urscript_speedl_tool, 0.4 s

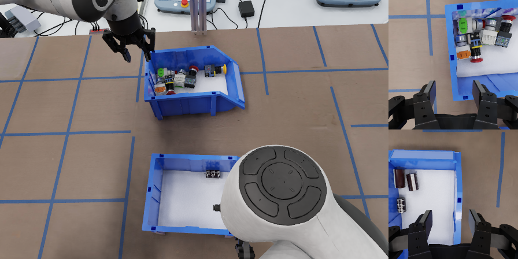R 65 535 52, 1 100 1, -2 1 -100, 47. L -187 540 492, 2 100 -2, 100 -2 -1, 47. Camera 791, -4 90 43, 100 5 0

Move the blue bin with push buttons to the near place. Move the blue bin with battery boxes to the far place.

speedl(in_tool([-0.009, 0.004, 0.013, 0.00, 0.00, 0.00]), a=5) # right
rq_move(116) # right
speedl(in_tool([0.006, 0.005, 0.013, 0.01, 0.00, -0.13]), a=5) # left
rq_move(114) # left
